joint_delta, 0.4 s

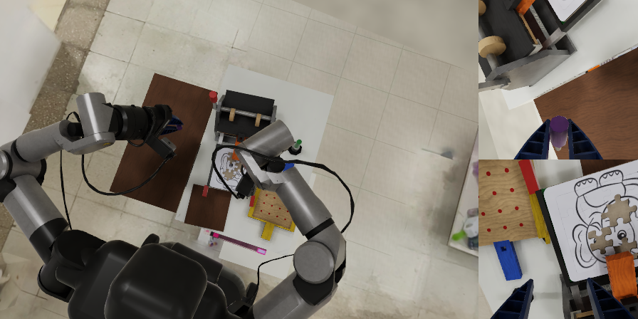R joints -118 -51 93 -83 65 -82 -31, 417 -92 146, -1 0 -100, 6 100 0, 49. L joints -49 78 -21 -118 -91 -73 -25, 427 173 163, 40 -42 -82, -79 30 -54, 15. Camera 228 -119 1245, 16 8 -98, 41 -91 0

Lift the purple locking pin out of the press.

R480590501552487511416499 L499514489500510521881485
